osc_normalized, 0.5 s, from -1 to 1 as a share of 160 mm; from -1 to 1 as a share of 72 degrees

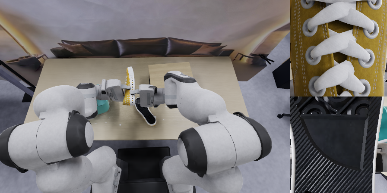R 356 30 300, 1 100 0, -5 0 -100, 78. L 390 51 304, -1 -100 0, -1 0 100, 70. Camera -14 -26 1065, 44 -1 -90, -4 -100 -1

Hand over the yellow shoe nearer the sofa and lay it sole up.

[0.001, 0.043, -0.002, 0.000, 0.000, 0.000, -1.00, 0.000, 0.003, -0.003, -0.002, -0.002, 0.002, 0.25]
